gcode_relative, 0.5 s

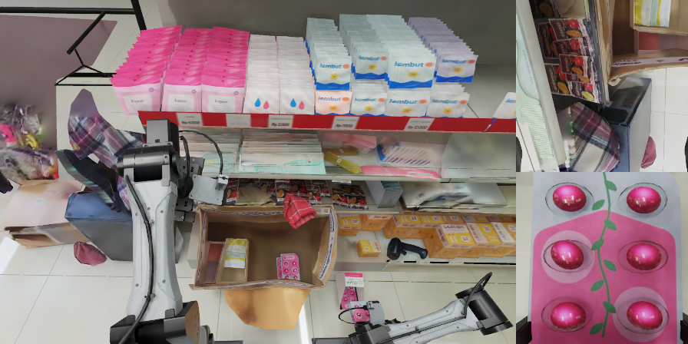R 104 -361 141, 37 5 -93, 3 -100 -4, 74. L 312 213 735, 41 -9 -91, -90 13 -42, 98. Camera -59 73 1268, 63 -3 -77, -3 -100 2

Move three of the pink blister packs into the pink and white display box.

T1 G91 G1 X-2.9 Y4.3 Z-41.4 A-1.2 B-2.7 C-2.8 S32.7
T2 G91 G1 X0.0 Y0.0 Z0.0 A0.0 B0.0 C0.0 S98.2
